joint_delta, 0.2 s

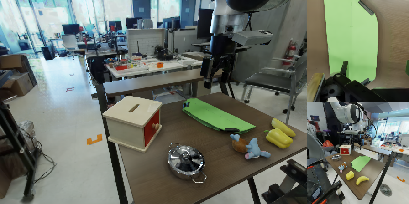R joints -8 39 16 -103 -16 141 4, 647 75 160, 0 0 -100, -22 98 0, 89. Camera 260 455 357, 83 -31 -46, -36 -93 -3

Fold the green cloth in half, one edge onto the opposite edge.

R501502500502499502501500
